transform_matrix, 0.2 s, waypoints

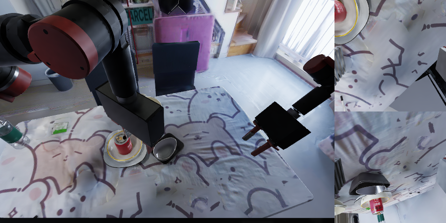R 396 -301 163, -22 57 -79, -96 2 29, 70. L 327 74 306, 1 -1 -100, -60 -80 0, 70. Base. Head 0 49. Camera 108 0 671, 66 0 -75, 0 -100 0
right matrix: -0.183 -0.958 -0.220 0.396 -0.819 0.024 0.574 -0.301 -0.545 0.285 -0.789 0.163; gripper: 0.070
left matrix: 0.800 -0.600 0.011 0.327 -0.600 -0.800 -0.008 0.074 0.014 -0.001 -1.000 0.306; gripper: 0.070
base: 0.000 0.000 0.000
head: 0.000 0.849

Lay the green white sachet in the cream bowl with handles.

right matrix: -0.182 -0.958 -0.220 0.396 -0.819 0.023 0.574 -0.301 -0.545 0.284 -0.789 0.163
left matrix: 0.799 -0.601 0.012 0.327 -0.601 -0.799 -0.008 0.074 0.014 -0.001 -1.000 0.306
base: -0.005 -0.008 -0.020
